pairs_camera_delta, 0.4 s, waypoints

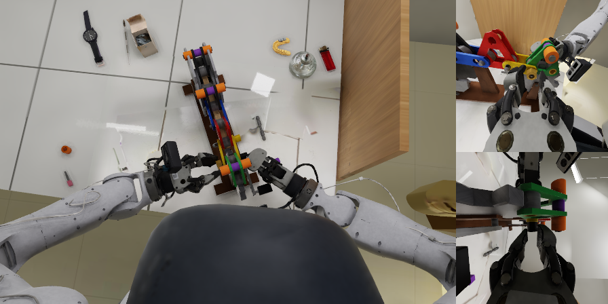R 55 15 886, -84 -53 13, -1 -24 -97, 18. L -29 36 883, 95 -30 6, 30 87 -39, 25. Camera 1030, 0 -21 -98

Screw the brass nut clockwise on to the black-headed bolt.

R: position x=+0 y=+0 z=+0 rotation rx=+0.0 ry=+0.1 rz=+0.1 grip=-18 | L: position x=-1 y=-2 z=-1 rotation rx=+0.1 ry=+0.2 rz=-0.5 grip=-15
